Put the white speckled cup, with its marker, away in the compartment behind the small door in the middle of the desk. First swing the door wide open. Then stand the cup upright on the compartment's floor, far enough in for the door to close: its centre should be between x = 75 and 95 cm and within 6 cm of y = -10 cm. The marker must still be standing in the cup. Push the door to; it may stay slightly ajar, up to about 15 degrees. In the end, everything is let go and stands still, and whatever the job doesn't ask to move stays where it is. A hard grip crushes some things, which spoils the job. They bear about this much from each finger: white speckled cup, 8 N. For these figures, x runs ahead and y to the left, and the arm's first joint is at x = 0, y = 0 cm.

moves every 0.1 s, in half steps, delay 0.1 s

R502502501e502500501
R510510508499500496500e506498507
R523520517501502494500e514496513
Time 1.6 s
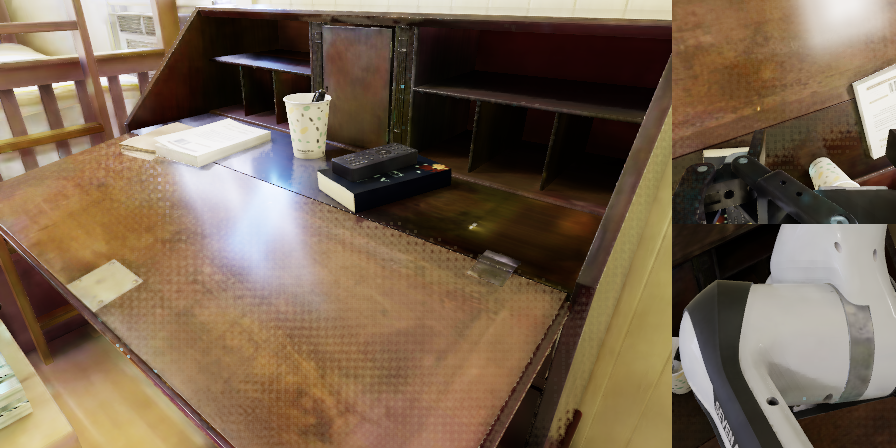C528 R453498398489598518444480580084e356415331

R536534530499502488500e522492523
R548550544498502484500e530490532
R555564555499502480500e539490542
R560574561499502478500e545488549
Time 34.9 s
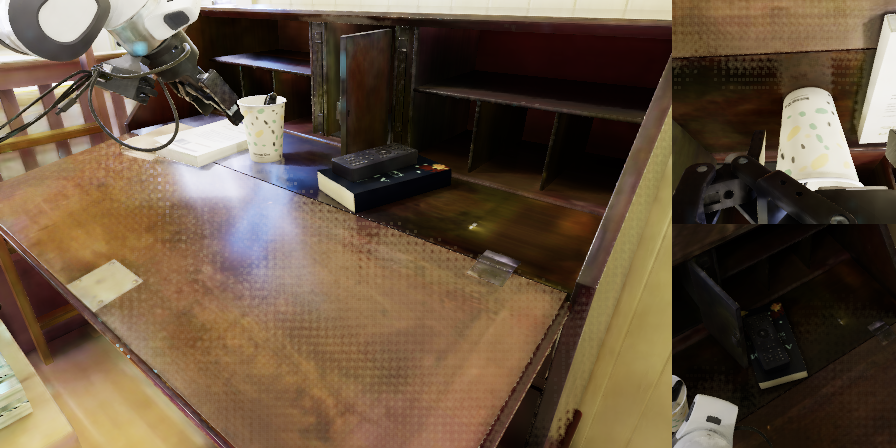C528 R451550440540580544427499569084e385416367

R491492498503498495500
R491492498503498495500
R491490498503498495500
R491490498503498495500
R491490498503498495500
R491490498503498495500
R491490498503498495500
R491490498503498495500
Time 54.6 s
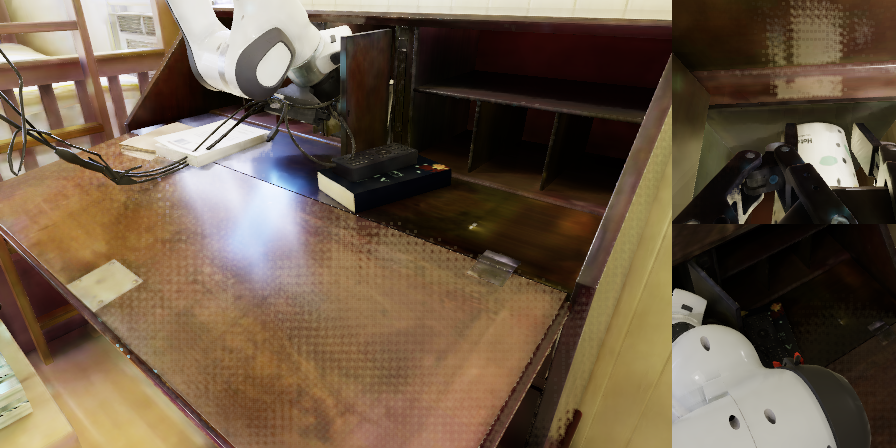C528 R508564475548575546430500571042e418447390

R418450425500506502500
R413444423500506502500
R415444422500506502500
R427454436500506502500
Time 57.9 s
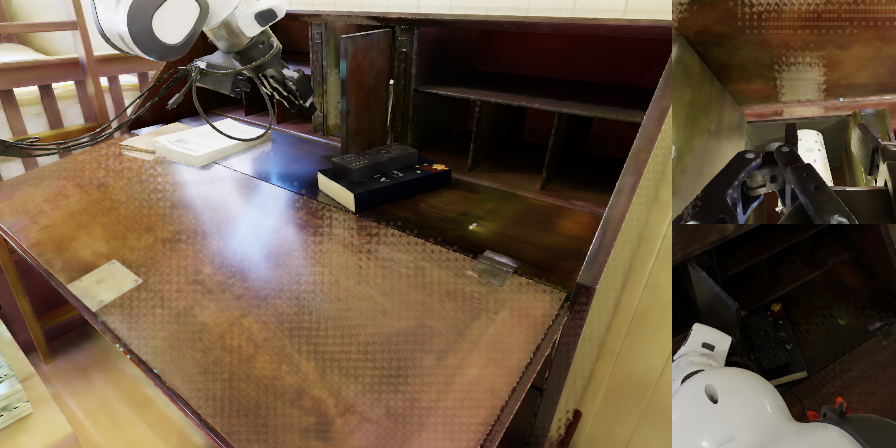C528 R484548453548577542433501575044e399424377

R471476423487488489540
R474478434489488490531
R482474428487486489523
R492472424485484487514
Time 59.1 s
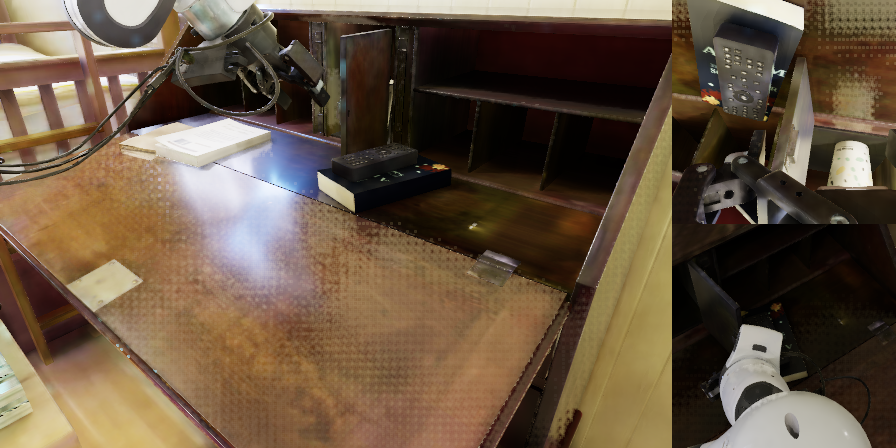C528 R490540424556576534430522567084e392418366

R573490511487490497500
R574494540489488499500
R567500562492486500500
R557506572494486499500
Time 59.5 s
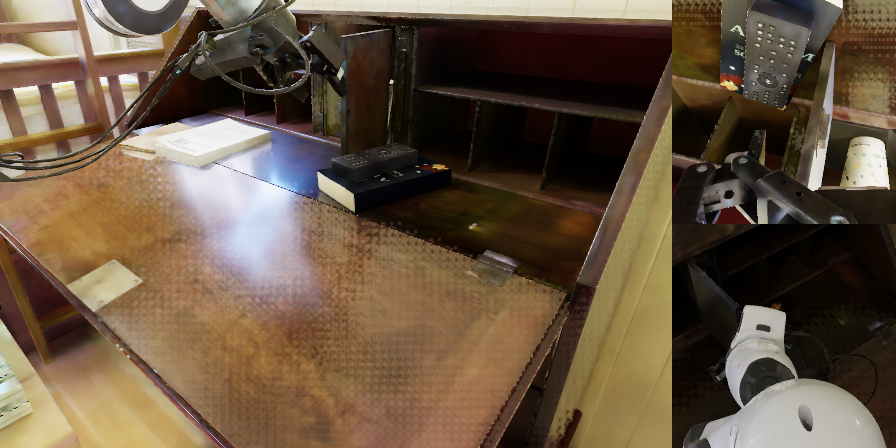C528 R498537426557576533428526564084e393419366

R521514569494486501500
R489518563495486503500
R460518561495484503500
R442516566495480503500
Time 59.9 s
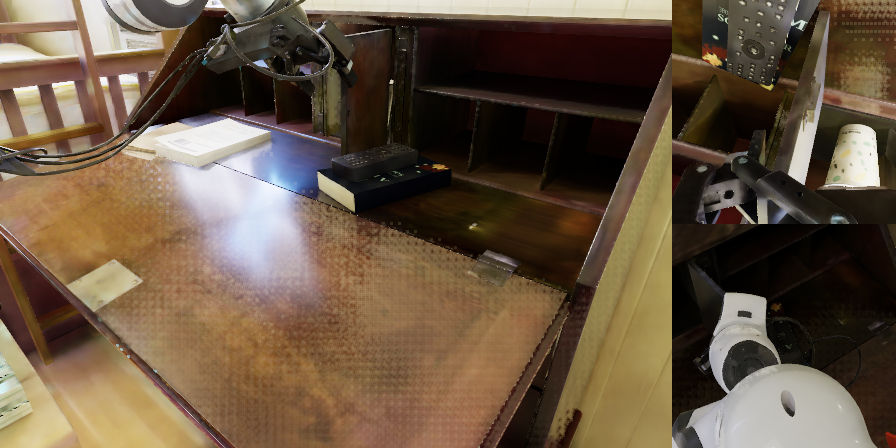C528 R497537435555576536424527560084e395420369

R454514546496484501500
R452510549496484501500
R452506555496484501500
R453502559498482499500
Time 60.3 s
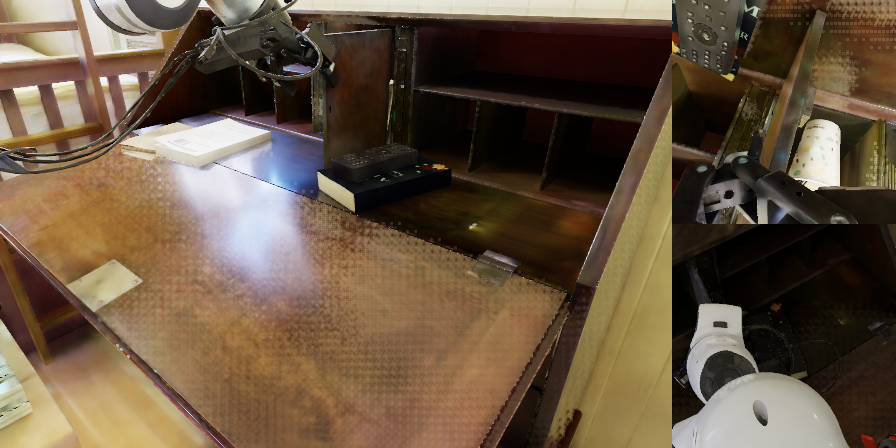C528 R489538443551576539420526554084e393420370

R458500572498482499500
R466500580498480499500
R477500582496482499500
R498502591495482497500
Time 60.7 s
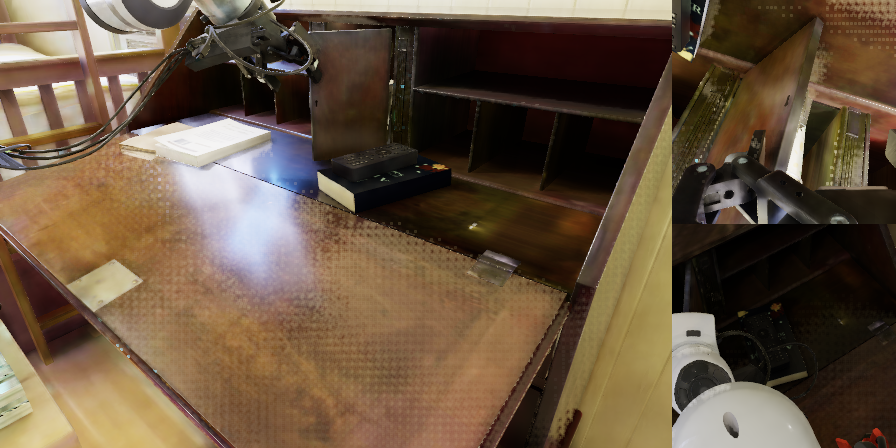C528 R481538454548576544416525548084e392420373

R514506599495484497500
R525512595494486499500
R540518597494488499500
R553520598494490499500
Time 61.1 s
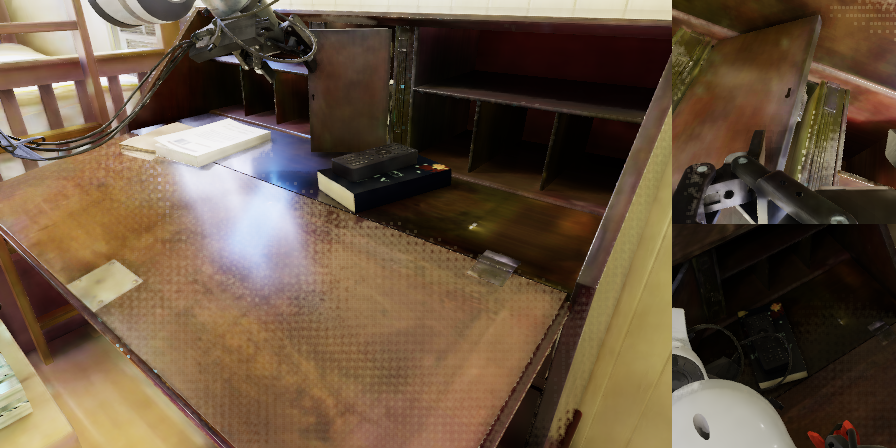C528 R481536465546576547413526543084e393422376

R552520578494492499500
R552522570496494499500
R548522562496494499500
R546522553494494499500
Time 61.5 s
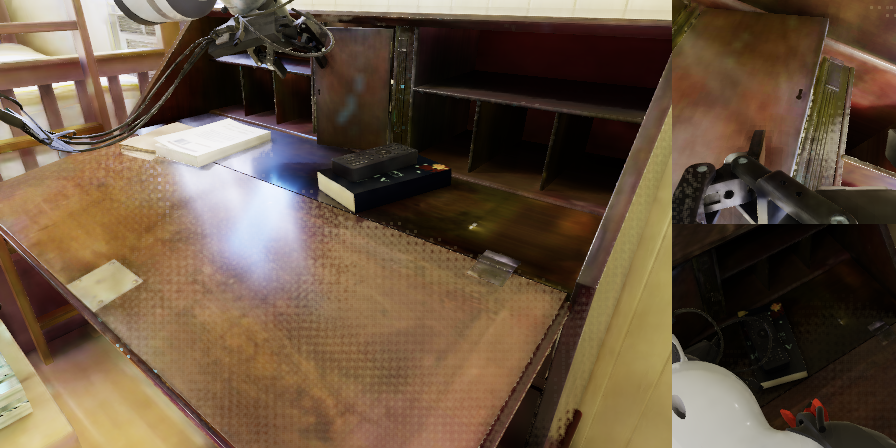C528 R485536475545575547413526541084e397425381

R543522547494494501500
R536520537494496501500
R531520527496496501500
R511516493496500501500
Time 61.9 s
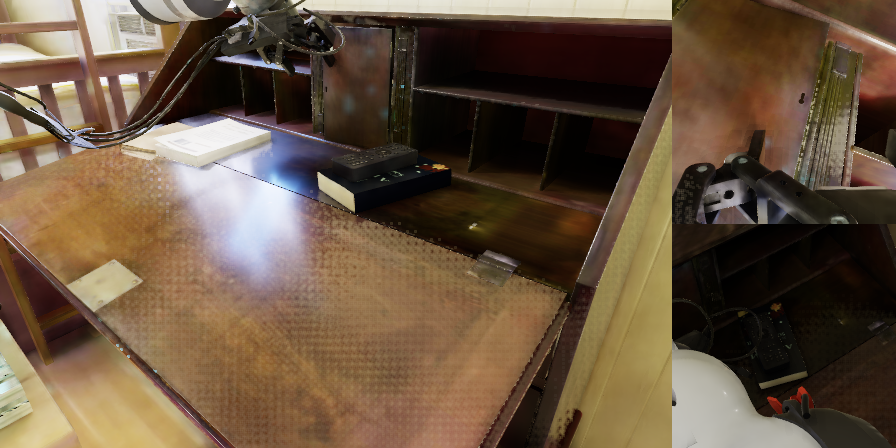C528 R489536479545576547413526541084e398427383

R491512463499504502500
R476508444499506504500
R474504445499506504500
R468496446501506504500
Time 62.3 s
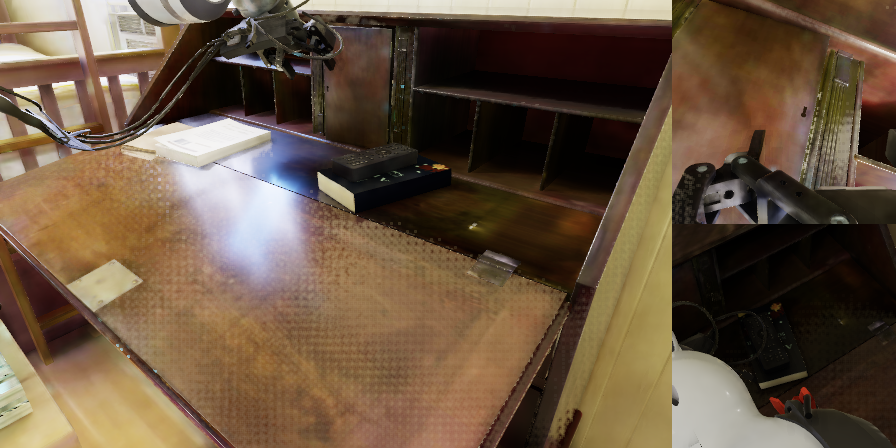C528 R487537474545576546413525543084e398426382

R469494450503506503500
R470494454
R475496459
R481496464500504502500
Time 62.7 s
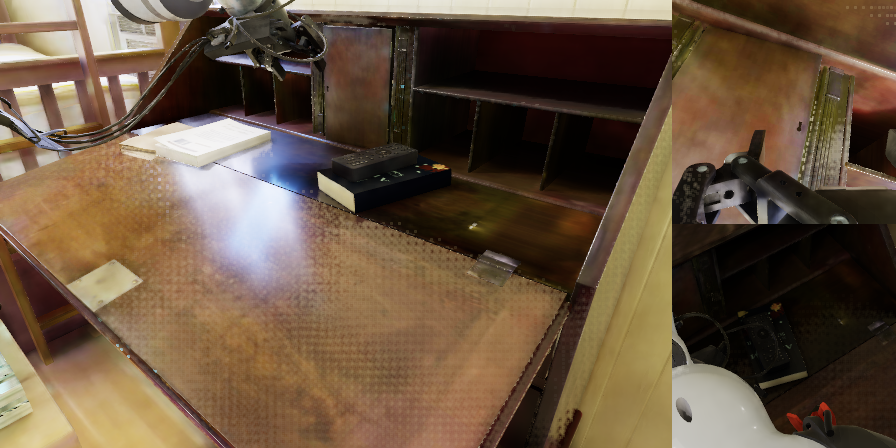C528 R483536468545577546414523545084e395423378

R486496468
R489496474
R488496478502504501500
R489498480
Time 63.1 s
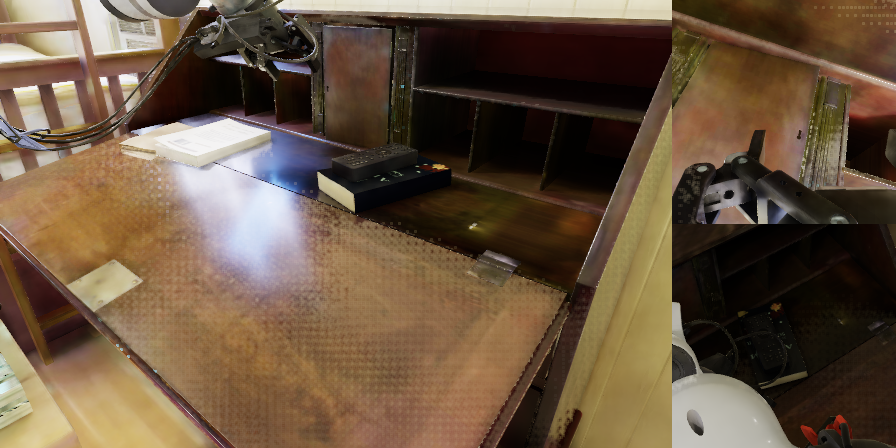C528 R481536464545577545415523547084e393421375

R489498482
R493498487
R498498490
R501498494
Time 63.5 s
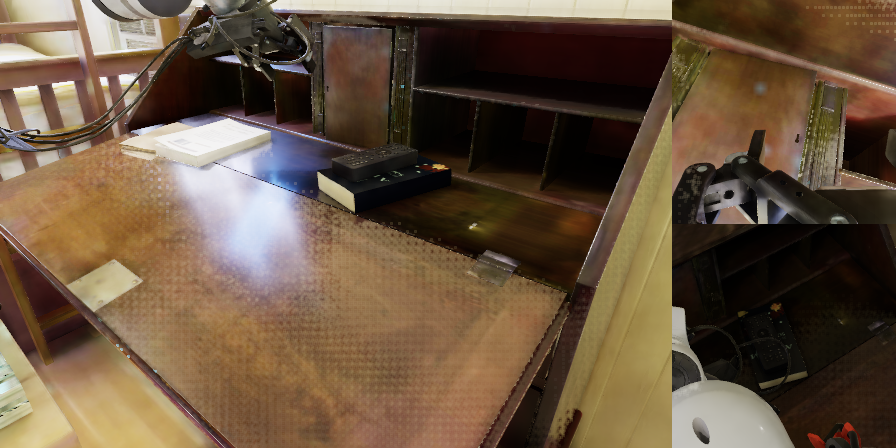C528 R479535463545577545415522548084e392420374

R503500497
R503500497
R504500499
R504500499
R504500499
R504500499
R504500499
R504500499
R503500497
R503500497
hold
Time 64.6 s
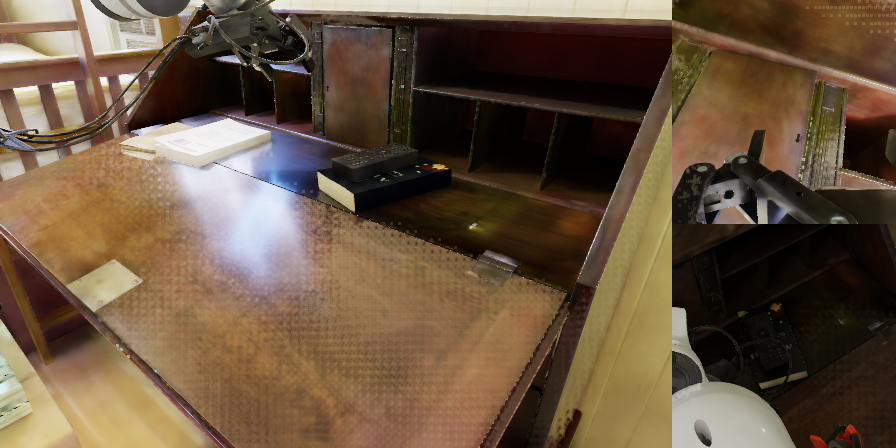C528 R480535462545577545415522548084e391420374

hold
hold
hold
hold
hold
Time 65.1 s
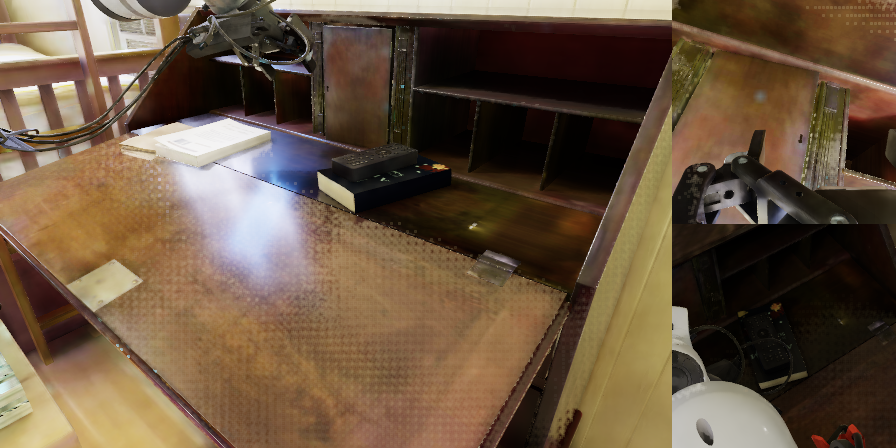C528 R480535462546577545415522548084e391420374

hold
hold
hold
hold
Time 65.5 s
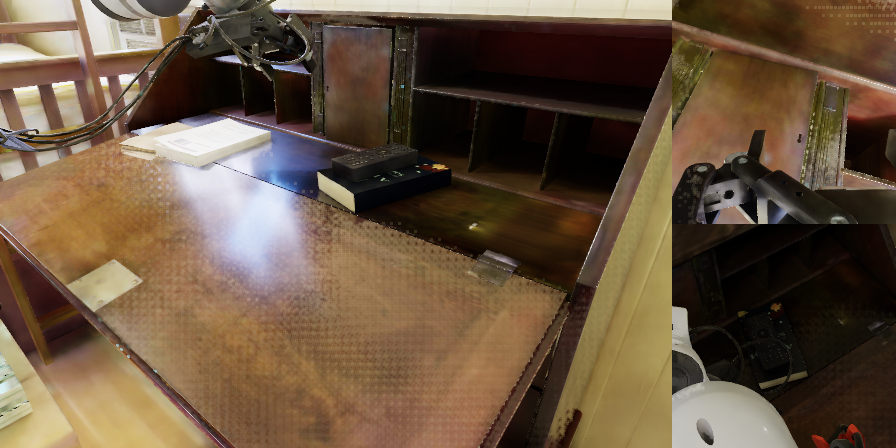C528 R480535462545577545415522548084e392420374

hold
hold
hold
hold
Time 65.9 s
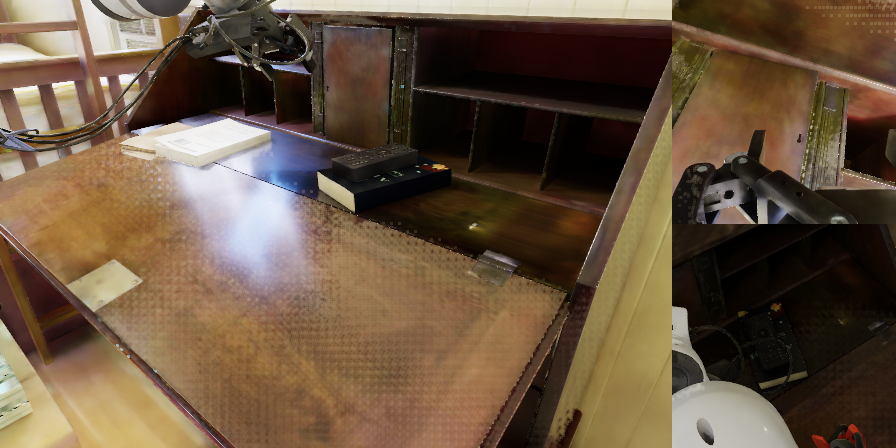C528 R480535462545577545415522548084e392420374

hold
hold
hold
hold
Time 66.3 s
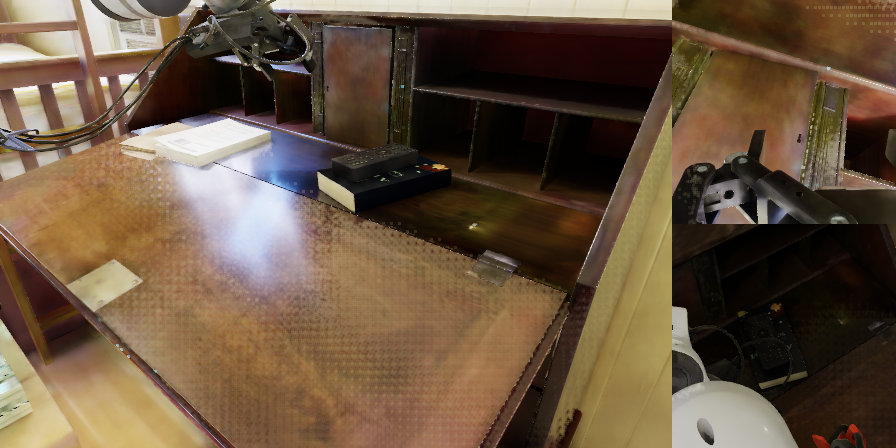C528 R480535462545577545415522548084e392420374

done
